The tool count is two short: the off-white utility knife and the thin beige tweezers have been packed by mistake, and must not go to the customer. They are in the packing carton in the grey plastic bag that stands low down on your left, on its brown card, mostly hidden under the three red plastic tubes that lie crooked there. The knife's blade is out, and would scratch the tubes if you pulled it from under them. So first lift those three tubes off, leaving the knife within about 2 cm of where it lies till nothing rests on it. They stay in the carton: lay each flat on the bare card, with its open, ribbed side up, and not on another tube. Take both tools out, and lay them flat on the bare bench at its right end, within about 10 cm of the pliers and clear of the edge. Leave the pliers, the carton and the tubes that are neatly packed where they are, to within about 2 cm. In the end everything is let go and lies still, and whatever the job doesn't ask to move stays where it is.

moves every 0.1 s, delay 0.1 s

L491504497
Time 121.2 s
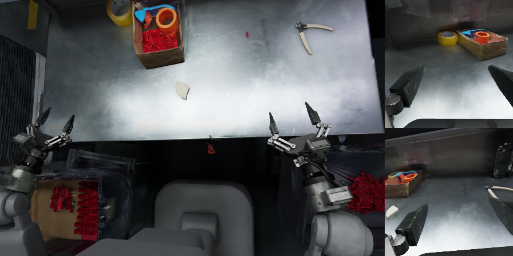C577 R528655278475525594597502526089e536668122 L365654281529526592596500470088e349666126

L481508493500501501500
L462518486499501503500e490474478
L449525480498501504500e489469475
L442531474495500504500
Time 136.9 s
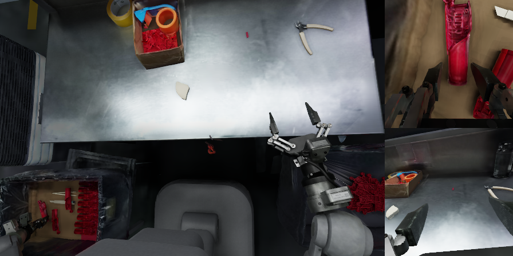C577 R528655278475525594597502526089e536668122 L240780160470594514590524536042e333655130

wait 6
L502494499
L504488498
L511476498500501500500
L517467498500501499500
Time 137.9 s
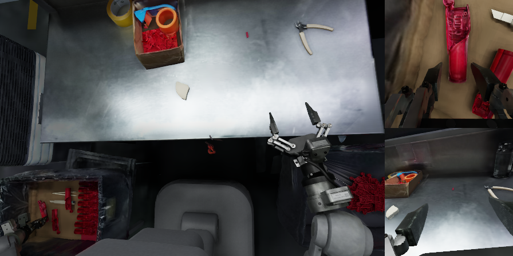C577 R528655278475525594597502526089e536668122 L242775160470594514591523535043e334651126

L528468514502505494500
L538475529504508490500
L542481536505508489500
L543484537505509488500
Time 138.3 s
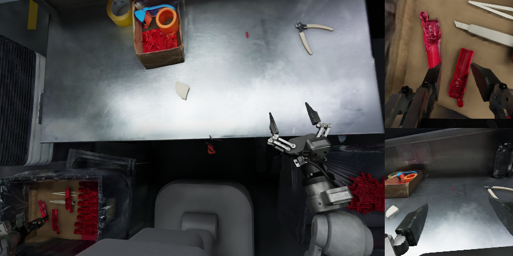C577 R528655278475525594597502526089e536668122 L256765169484597520595510529043e335643118

L542486536504509488505
L539487534503508489505
L530491525503506491500
L522494517502504494500e492490503
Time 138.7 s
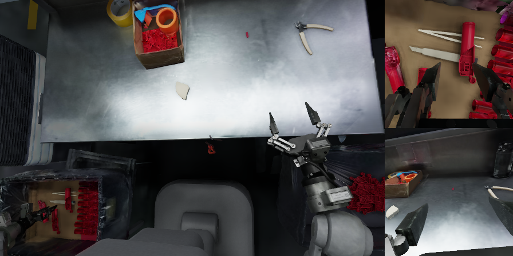C577 R528655278475525594597502526089e536668122 L270760182500596526598495518047e333640118

L511498506501502497500e495491501
L503500501
L501501498
hold
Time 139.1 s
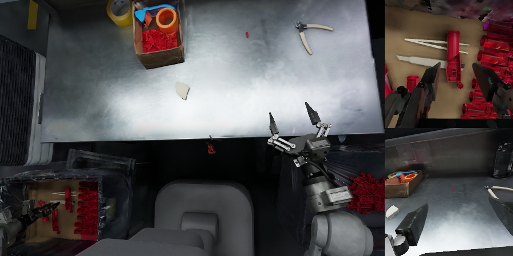C577 R528655278475525594597502526089e536668122 L274759185505596528598490515047e331638118

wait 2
L501506501
L501513502499500501500
L501525507
L501534511
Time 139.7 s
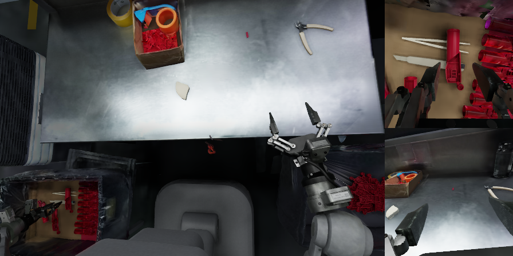C577 R528655278475525594597502526089e536668122 L275763186505596527598491515047e331640120

L501534510500499501500
L500531508
L501524506
L500519503e498509512
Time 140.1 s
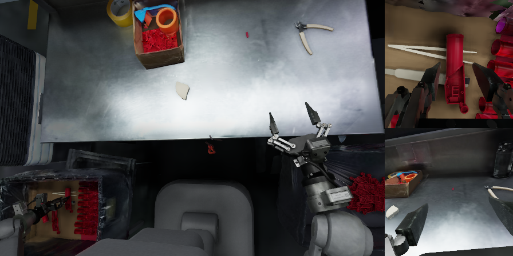C577 R528655278475525594597502526089e536668122 L275775190504596527598492516047e331648126

L499510501500500500469e497503507
L499503500499500501469
L499500501500500501478
L500500502500500500492
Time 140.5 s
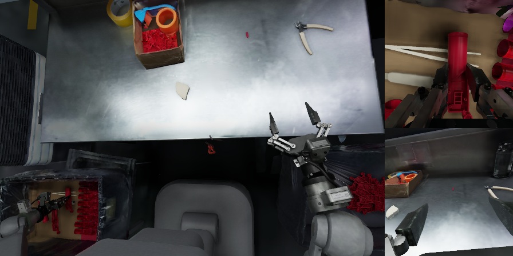C577 R528655278475525594597502526089e536668122 L275779190503596527598492516024e330650129

L500501500500500500492
L500501499500500500492
L500494500
L500488500
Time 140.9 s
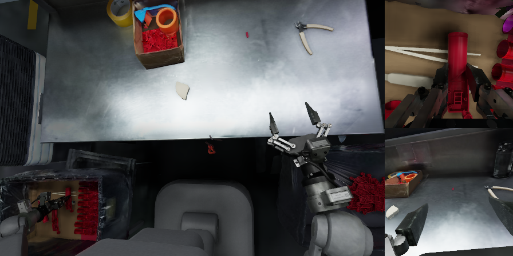C577 R528655278475525594597502526089e536668122 L275779190503596527598492516024e330649129

L499477501
L499469502
L499471502
L500477502
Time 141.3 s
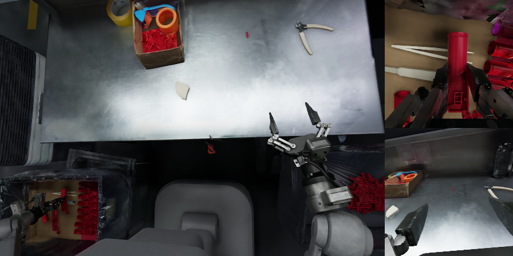C577 R528655278475525594597502526089e536668122 L275770190503596527598492516024e330644125

L500488501
L500495501e497493500
Le497495501
hold
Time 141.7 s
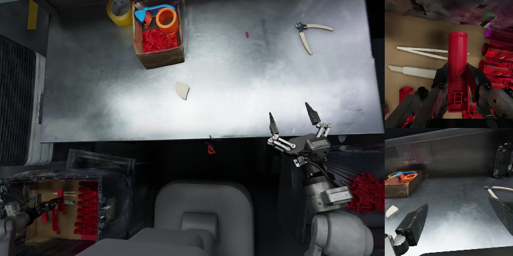C577 R528655278475525594597502526089e536668122 L275765191503596527598492516024e329641122

hold
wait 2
L501500490500506500490
L502500480500512500490
L503502460499520500490
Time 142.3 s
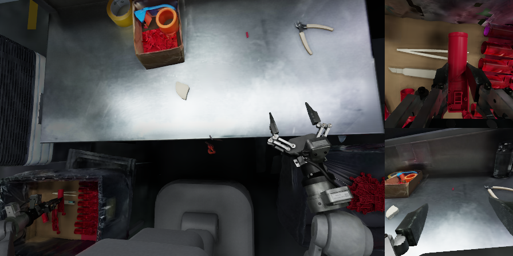C577 R528655278475525594597502526089e536668122 L276765189505596528599492509024e329639122

L504502448499527500490
L504506439498529500490
L504508440498529500490
L502524459498518500490
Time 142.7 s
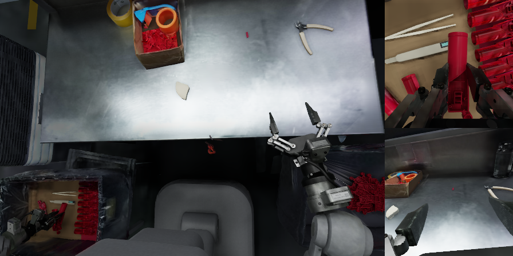C577 R528655278475525594597502526089e536668122 L279766170515596525595493468024e326634122

L499538479498507500490
L500534496
L498525499
L499513498499499500520
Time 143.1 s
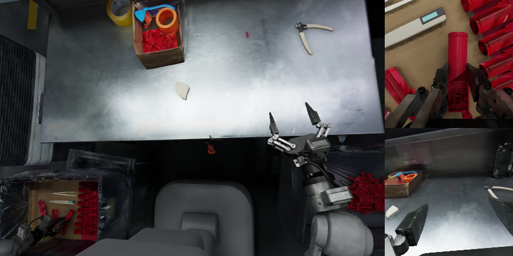C577 R528655278475525594597502526089e536668122 L279778162518596521590492457024e326641127

L499505499499499500520
L499501499500499500515
L500501499500500500505
hold
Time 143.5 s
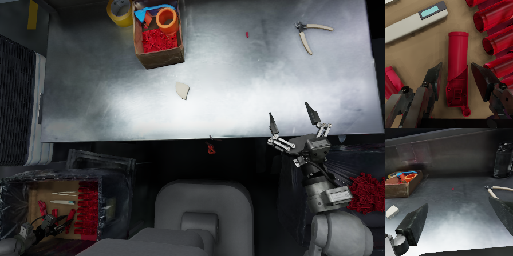C577 R528655278475525594597502526089e536668122 L279780162518596521590492458043e326643129

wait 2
L499494498
L498487496
L493472496499503501500
L489460497499507503500
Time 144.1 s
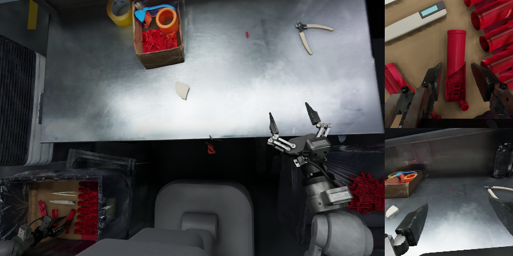C577 R528655278475525594597502526089e536668122 L279776161518596520590492457043e326640127

L487469507498517506500
L488483515497524509500
L490490523497527509500
L491493520496527509500
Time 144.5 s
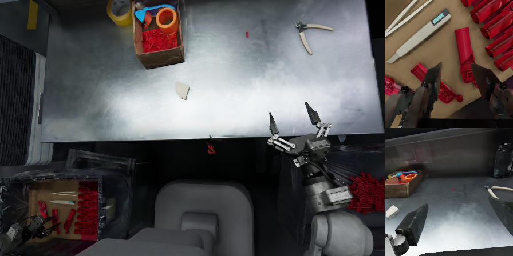C577 R528655278475525594597502526089e536668122 L272766163512598512576499435043e321628127

L491495519496527509500
L492495519497527508500
L492495519497527508500
L491495518496527509500
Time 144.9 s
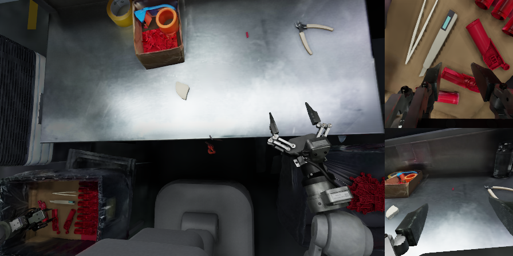C577 R528655278475525594597502526089e536668122 L267764171501600504544503410043e315621134

L492495518496526509495
L492496518496525508495
L494497514497520506500
L495497511498515505500
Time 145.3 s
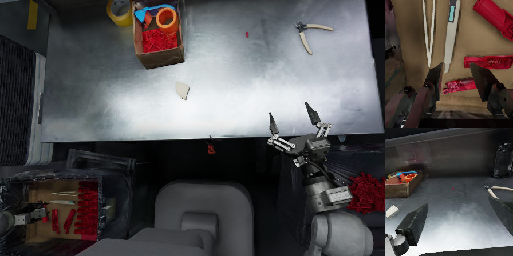C577 R528655278475525594597502526089e536668122 L262762178489599500508501400039e312616140

L498499503499507503500
hold
hold
hold
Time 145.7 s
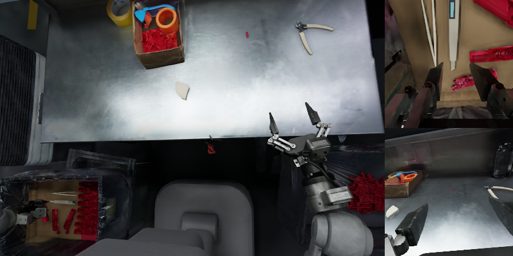C577 R528655278475525594597502526089e536668122 L261761180486599500498500400039e311615142

hold
L498508501
L498516501
L495528501
L493537501500499500500
L494534501
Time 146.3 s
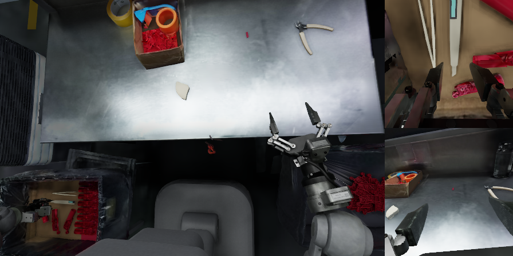C577 R528655278475525594597502526089e536668122 L260770180486599500498500400039e311621145

L496528501
L495520501
L496517500
L497509500500499500461
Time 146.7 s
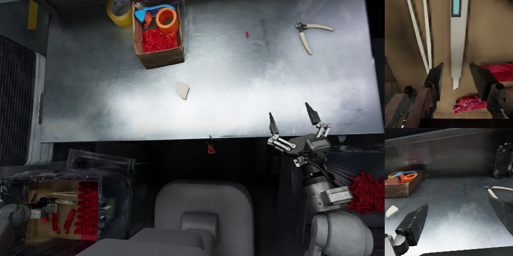C577 R528655278475525594597502526089e536668122 L258780180486599500498500400039e314634146

L499503501500499500461
L499500500500500500474
L500500499500500500484
L500500499500500500484
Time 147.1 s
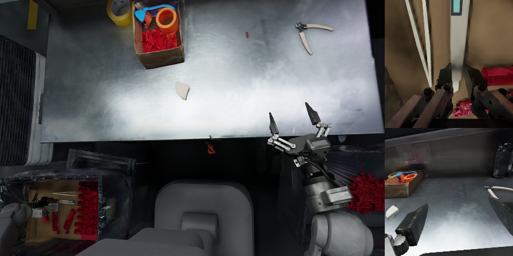C577 R528655278475525594597502526089e536668122 L258782181486599500499500400017e314636147

L500500499500500500484
L500493500
L500485500
L499472501
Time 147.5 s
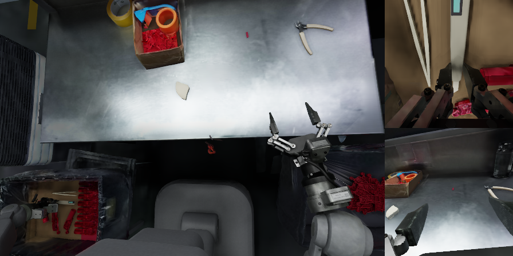C577 R528655278475525594597502526089e536668122 L258780180486599500499500400017e314633147

L500464500
L501467500
L502474499
L502487498
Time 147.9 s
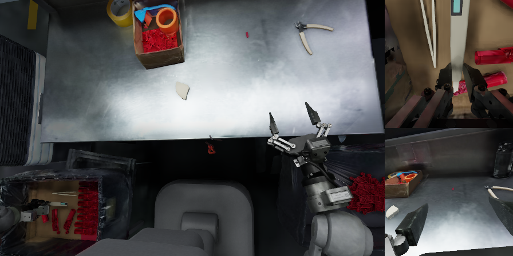C577 R528655278475525594597502526089e536668122 L258767180486599501500501400017e310619148

L501496499
hold
hold
hold
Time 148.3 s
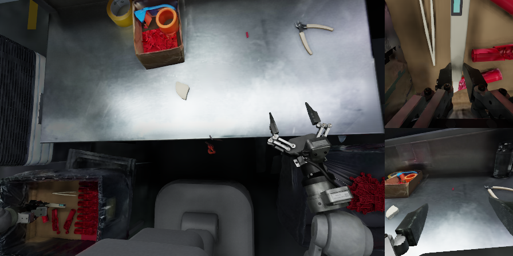C577 R528655278475525594597502526089e537667122 L258765180486599500499500400017e309616147

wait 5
L499500502504497499490
L499499503508495498490
Re514485493 L497497501515490497490
Re519480491 L495496502521486497490
R499504499 L493493500523485497490
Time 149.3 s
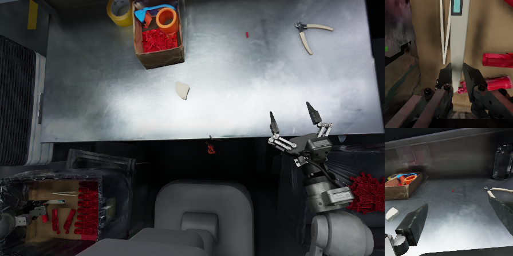C577 R528654278475524594597502525089e539665121 L258764184488598517509518402017e312617141

R499502499 L494490502525485497490
Re512485494 L495486502525485498490
Re516481493 L497484502525486498490
R499504499 L499478506526487499490
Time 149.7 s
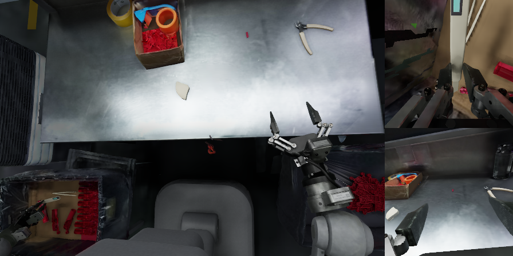C577 R528655278475524594597502526089e543660119 L256758186483583552531555423017e321624125

L500474505526487500490
Re510487497 L505469507527488500490
Re513484496 L508465511528489500490
R499503499 L513459518528490501490e523511480
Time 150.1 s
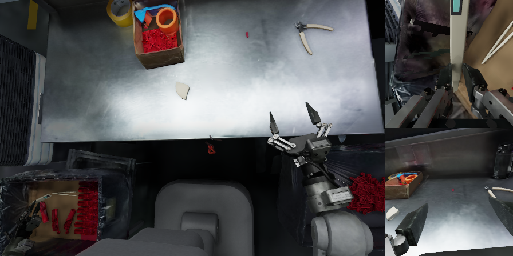C577 R528655278475524594597502526089e546656118 L257747189472561574541578452017e331629115

L516455523528491503490e522510483
L524456530525494503490
Re510487498 L527457533523495504490
Re512484497 L529455541521497505490
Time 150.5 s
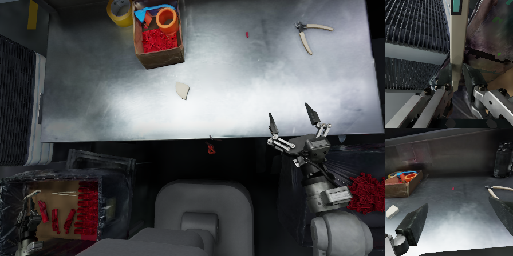C577 R528655278475524594597502526089e548654117 L263728199459527587539591490017e341634108

L531457543519499505490
L533459543516500505490
L534462542513500505490e509511499
Re506491499 L538463542511501505490e507509500
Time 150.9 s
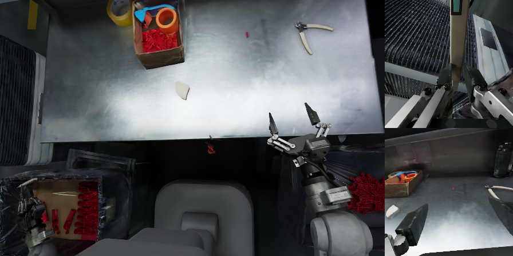C577 R528655278475525593597502526089e551650117 L274711215456501590530594514017e348640105

Re508489499 L541466543510503505490
L542467541508503505490
L541468541507503505490
L544469541505504504490
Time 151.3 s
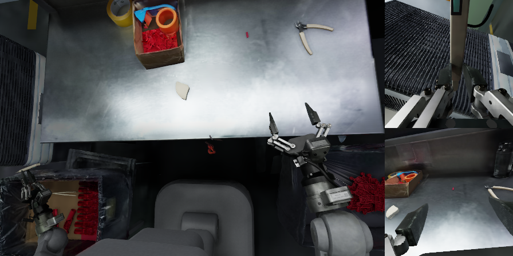C577 R528655278475525594597502526089e553648116 L289697232459487590522594524017e350644106

L544469541504504504490
L546471540503504504490
Re505493499 L547473540502504504490
Re506492499 L548474540501505503490
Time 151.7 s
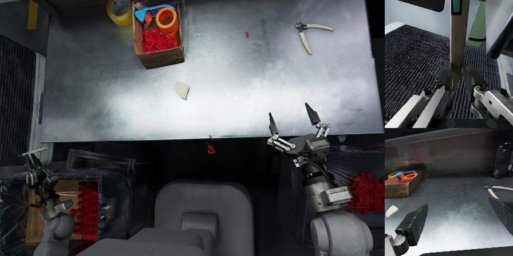C577 R528655278475524594597502526089e553647117 L308684251465480591515595527017e350648108

L549475541500505503490
R491502506502497498500 L550476541499505503490
R481502513504495496500 L551478540499506502490
R463507522507490493500 L552480540498506501490
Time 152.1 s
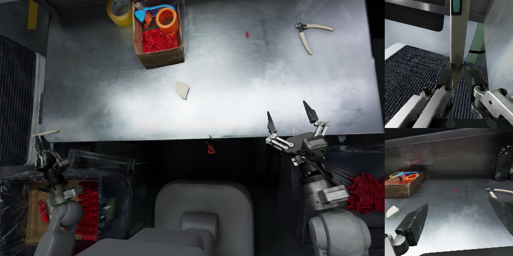C577 R525655280473523594596499528089e556646119 L324676265470481594513596524017e348652113

R448509528511486490500 L552483540496506501490
R440511529511484486500 L555483539495507501490
R437511527510483484500 L555484537495508500490
R435507524511483481460 L557486535494508499490
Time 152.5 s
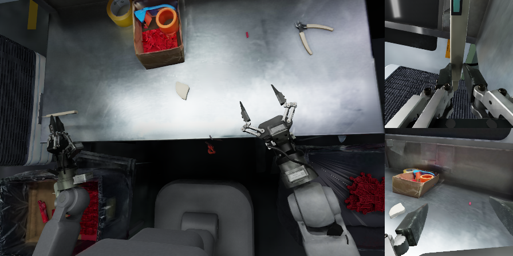C577 R505657290459514590587476544089e567647136 L344671282478488597512598515017e343658122

R435506521511483479460 L557487534493508500490
R436503516511484478465e511508560 L560486532493509500490
R440500514512485476484e501515555 L560487529492510499490e502525539
R441497508512486476494 L563488525491510499490e509528539
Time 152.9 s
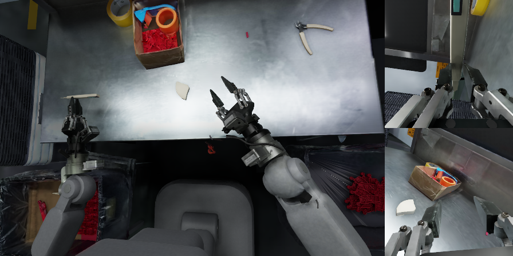C577 R479660297443515581562443554048e574648160 L366668295489501599513599500017e338665138

R445494505512487475500 L562486522491510499490
R446491498512488475500 L565485517491510499490
R448487494513489475500 L565485512490510501490e518525551
R450486487514490476500 L565486507490511501490e527527548
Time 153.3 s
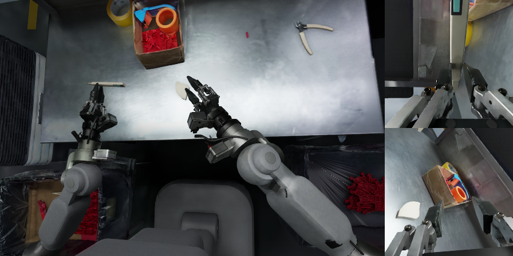C577 R456659297438526574520414548045e571652181 L394666304504521598512597479017e341675159

R452484483514491477500 L562485504491510500490
R462487482510493483500 L547488502494507500490
R472488485508495490500e487509522 L534489500496505500490e527515524
R486495492504498495500e491508509 L517496500498503500490e523512508
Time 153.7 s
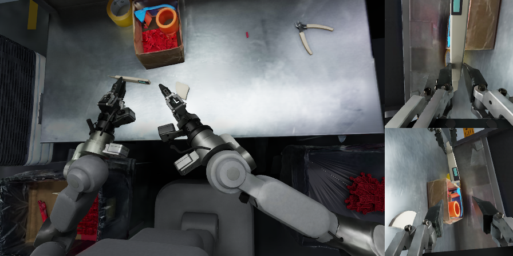C577 R444655292439530573494406534045e568654194 L412663305514531594509594468017e347681174

R493498496 L506496501
R499499499 L499498501
hold
hold
